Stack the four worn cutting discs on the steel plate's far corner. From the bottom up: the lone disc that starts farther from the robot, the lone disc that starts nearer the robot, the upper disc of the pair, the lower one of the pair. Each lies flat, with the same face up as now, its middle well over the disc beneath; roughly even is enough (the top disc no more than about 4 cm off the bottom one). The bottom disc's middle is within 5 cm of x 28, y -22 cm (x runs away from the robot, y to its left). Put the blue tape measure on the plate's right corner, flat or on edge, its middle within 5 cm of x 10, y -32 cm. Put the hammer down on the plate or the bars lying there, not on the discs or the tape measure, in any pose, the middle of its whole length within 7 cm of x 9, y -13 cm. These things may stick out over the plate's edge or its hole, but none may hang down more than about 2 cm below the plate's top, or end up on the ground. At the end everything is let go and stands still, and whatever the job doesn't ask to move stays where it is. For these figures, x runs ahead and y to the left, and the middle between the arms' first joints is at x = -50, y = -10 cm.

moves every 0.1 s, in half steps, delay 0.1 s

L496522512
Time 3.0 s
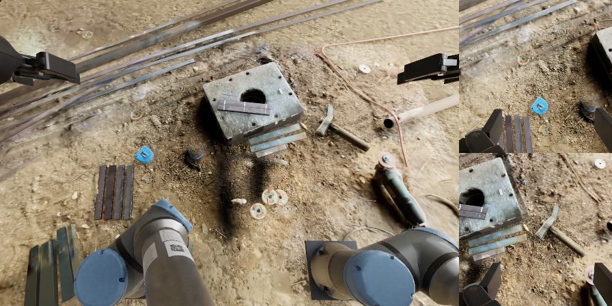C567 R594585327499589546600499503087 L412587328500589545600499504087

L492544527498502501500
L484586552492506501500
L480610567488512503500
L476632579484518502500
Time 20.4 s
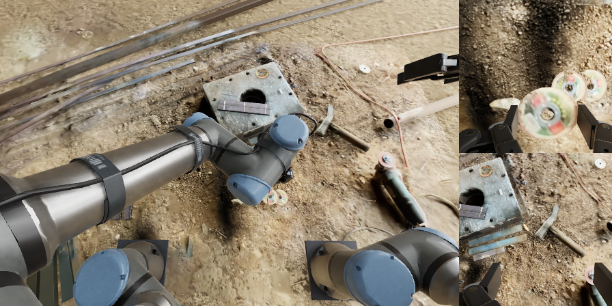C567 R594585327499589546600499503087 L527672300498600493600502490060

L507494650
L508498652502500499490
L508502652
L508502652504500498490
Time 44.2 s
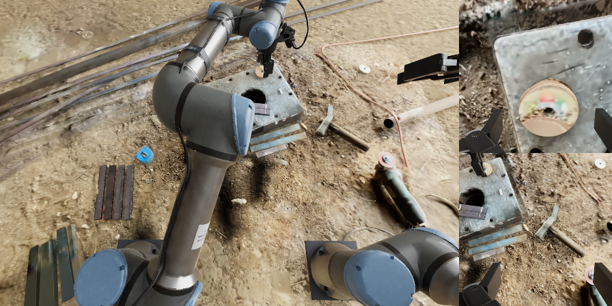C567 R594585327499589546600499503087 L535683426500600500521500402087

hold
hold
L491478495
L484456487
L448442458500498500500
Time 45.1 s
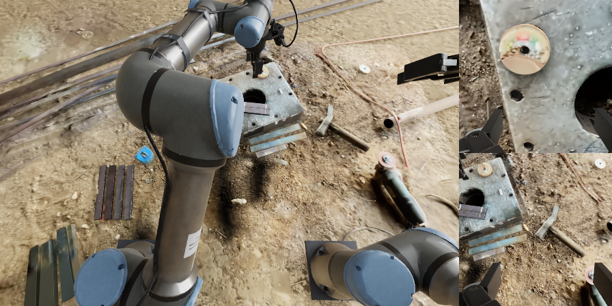C567 R594585327499589546600499503087 L516672412500600500527500404087

L377492405500474500500
L380498406500472500500
L380500406500470500500
L379500405500468500500
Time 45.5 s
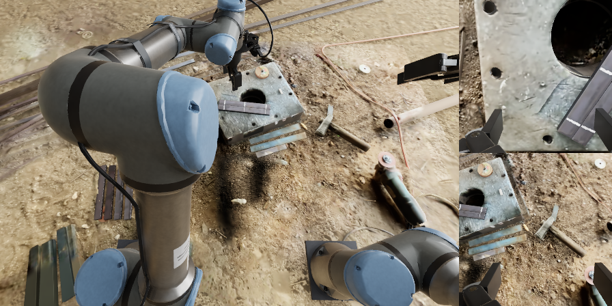C567 R594585327499589546600499503087 L497671397500600499541500409087

L377500405500466500500
L377500405500466500500
L379500405500466500500
L379500405500466500500
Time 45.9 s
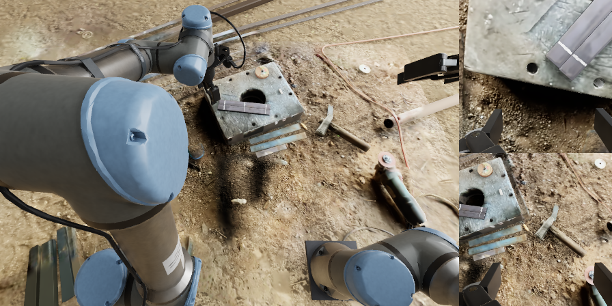C567 R594585327499589546600499503087 L475671379500600499559500419087

L379500405500466500500
L377500405500470500500
L379500405500472500500
L379502405500474500500
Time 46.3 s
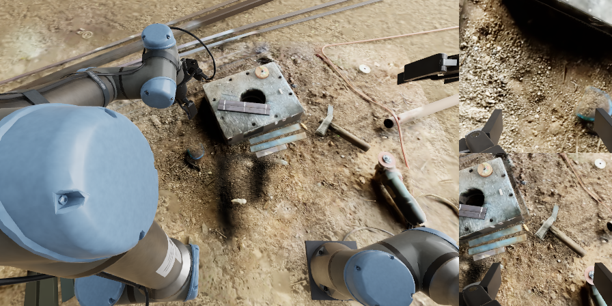C567 R594585327499589546600499503087 L450670360500600499575500434087

L379506405500476500500
L379516405500482500500
L379524405500488500500
L391546413
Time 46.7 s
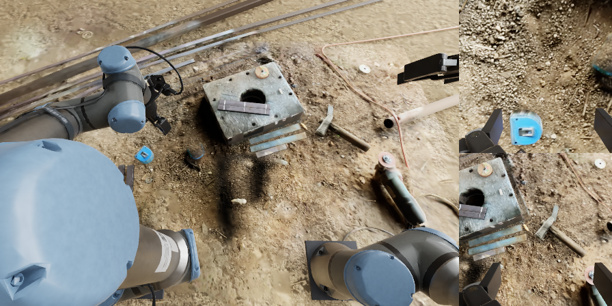C567 R594585327499589546600499503087 L428673343500600499583500444087

L401564422
L437570450
L466566470
L494540491
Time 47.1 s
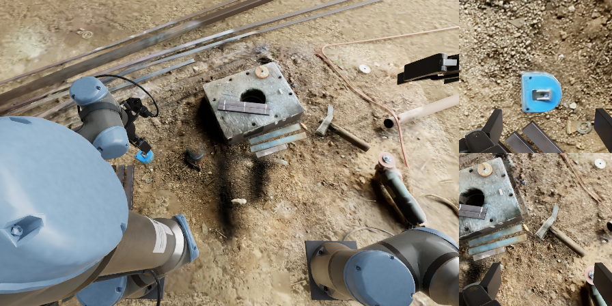C567 R594585327499589546600499503087 L414683333500600500583500445087

L498520494
hold
hold
L503526501496500502500
L501552502494500502500
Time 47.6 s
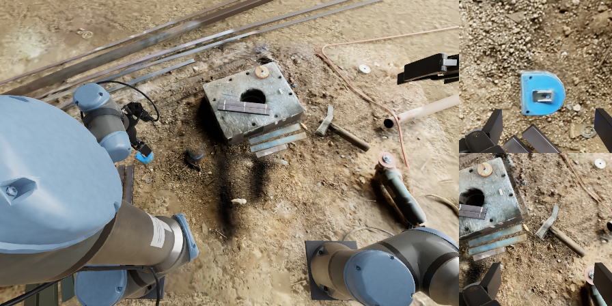C567 R594585327499589546600499503087 L414686332500600499583500445087

L501568502494500502500
L498566501
L501542497
L501520497
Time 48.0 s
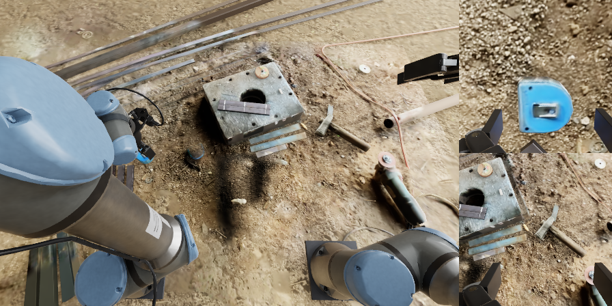C567 R594585327499589546600499503087 L414696333499600497583499445087

hold
hold
L499514498
L499526498
L499532498
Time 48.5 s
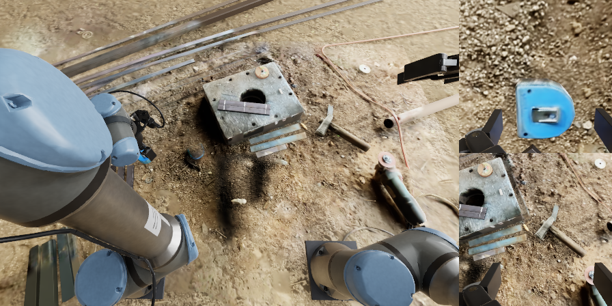C567 R594585327499589546600499503087 L414699333499600497583499445087

L499528498
L499516498498500501460
L500508500498500501460
L500502500498500501462
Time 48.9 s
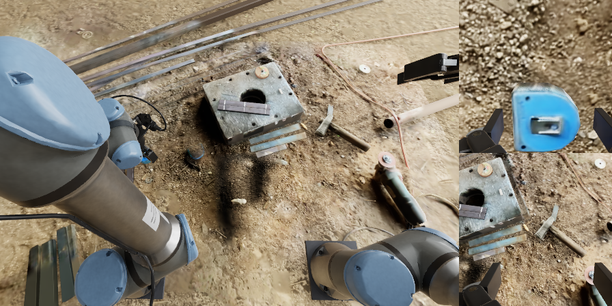C567 R594585327499589546600499503087 L414703332499600496583499445068

L499502503500500500480
L500502500500500500489
L500500500500500500489
L500500500500500500489
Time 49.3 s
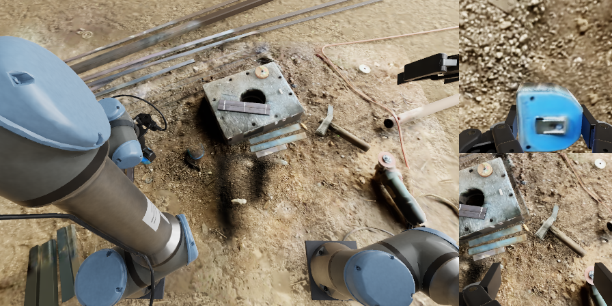C567 R594585327499589546600499503087 L414703332498600496583499445058

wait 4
L500480500
L500460500
L499422503
L497402503
L497406503
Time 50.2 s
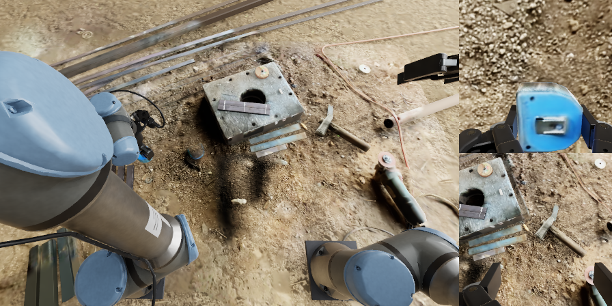C567 R594585327499589546600499503087 L414692332499600496583499445058

L499430503
L499466503
L499484503
hold
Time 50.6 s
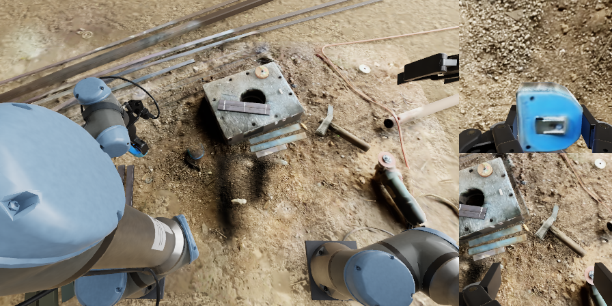C567 R594585327499589546600499503087 L414683332499600496583499445058

hold
L506476504
L514454507
L557434522
L594432535
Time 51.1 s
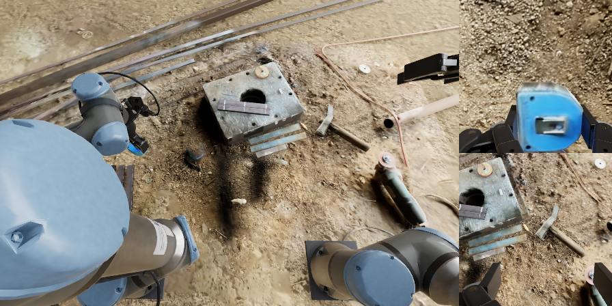C567 R594585327499589546600499503087 L416678333499600496583499445058

L630448549
L637464550
L646484551
L647490553502500499490
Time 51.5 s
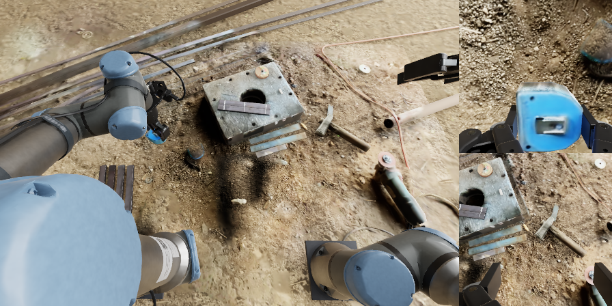C567 R594585327499589546600499503087 L438670341498600496583499445058

L649498552
L649500552
L649500552502500499490
L647500553
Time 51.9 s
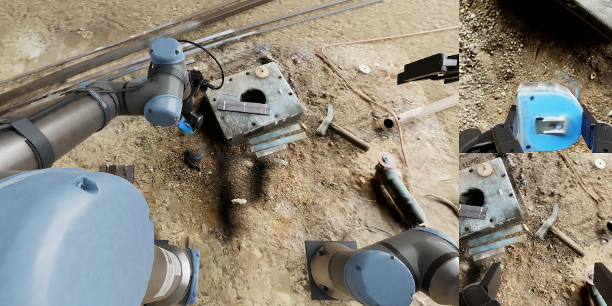C567 R594585327499589546600499503087 L465669350498600497583500445058

L647500553504500498490
L646502551
L649502552
L648502550
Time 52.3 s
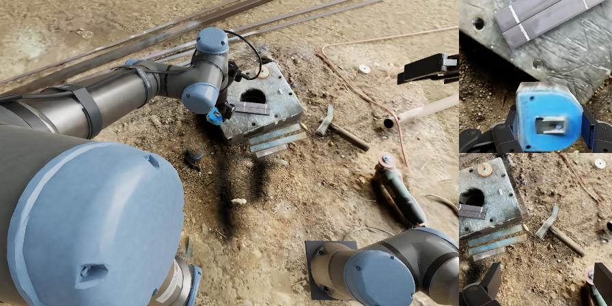C567 R594585327499589546600499503087 L491669359499600499583500445058

L649502552501500497490
L648502550
L649502552
L648504550
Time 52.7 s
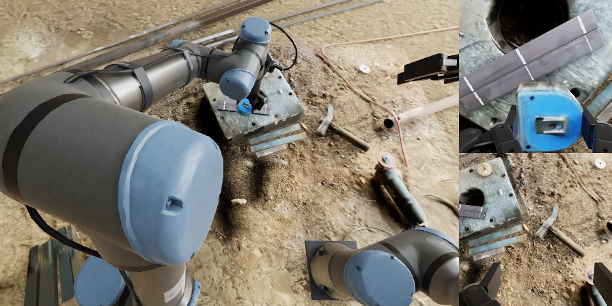C567 R594585327499589546600499503087 L517669369500600500583500445058

L646512551
L646518551
L630532544
L615540539
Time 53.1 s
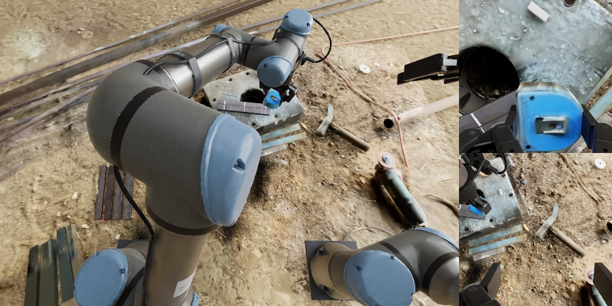C567 R594585327499589546600499503087 L544671378500600500583500445058

L580546526
L558544520
L529540508
L520534507
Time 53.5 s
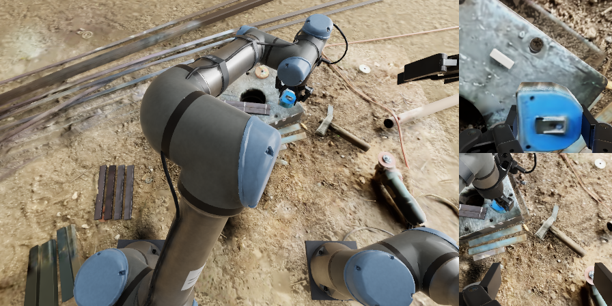C567 R594585327499589546600499503087 L558678383500600499583500445058

L507526501
L503520503
L503512501502500499529
L500510500502500499529
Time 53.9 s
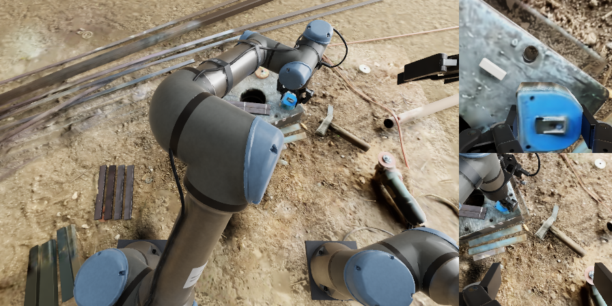C567 R594585327499589546600499503087 L559682383500600500583500445058

L499504498500500500529
L499500498500500500517
hold
hold
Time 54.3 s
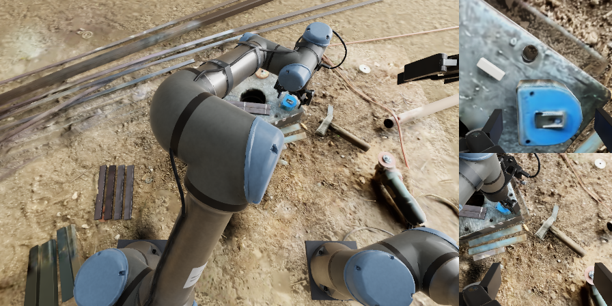C567 R594585327499589546600499503087 L559683383500600500583500445087

hold
hold
R504522509500498500500 L497476499
R508546519497496499500 L496452500
R517592536492486497500 L472412496
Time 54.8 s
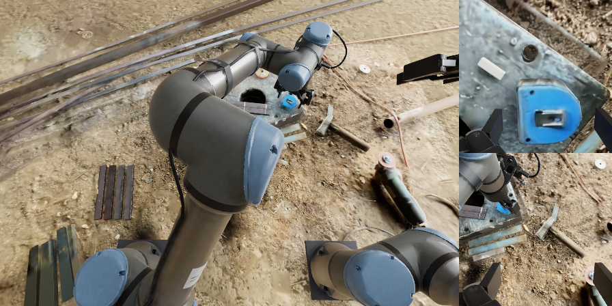C567 R594587328499589546600499503087 L559681383500600500583500445087

R521618547486476493500 L450390494
R527642556481464490500 L410392485
R526644559478458489500 L388408479
R528646558474452489500 L367436474
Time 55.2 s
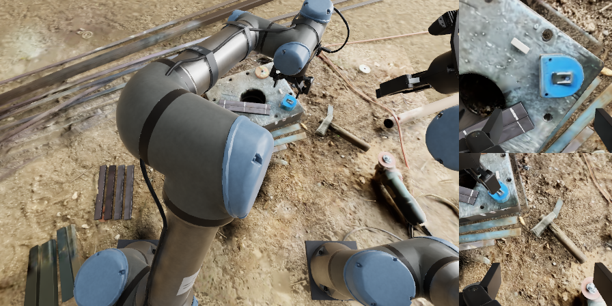C567 R598608337496592538598496519087 L549663381500600500583500445087

R527646556473450487500 L362446474
R527644556471448486500 L355468473
R526642559473448487500 L352474472
R528644558473450487500 L352482472
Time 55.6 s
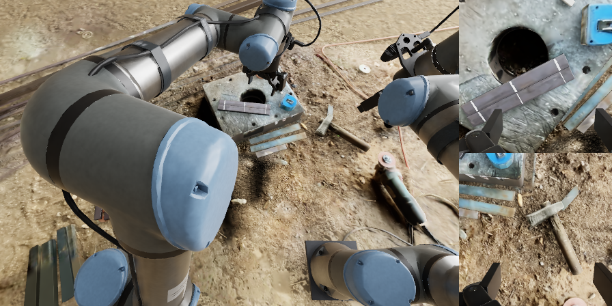C567 R603634347495598520587494550087 L523654376500600500583500445087

R527646556476452488500 L353482473
R526644554478458489500 L353484473
R526646552482464492500 L351484472
R523644545489478494500 L352484472
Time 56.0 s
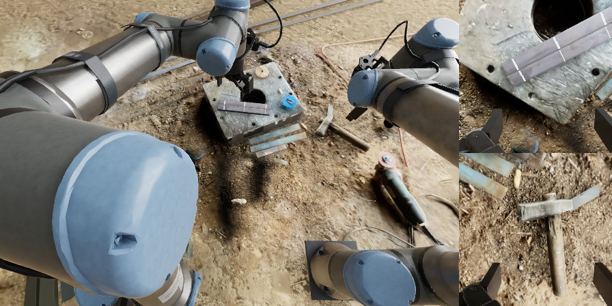C567 R607661357498600504568498573087 L497651371500600500583500445087

R520644539494488496500 L352484472
R512612525 L352486472
R507588512 L351484472
R503542503 L351484472
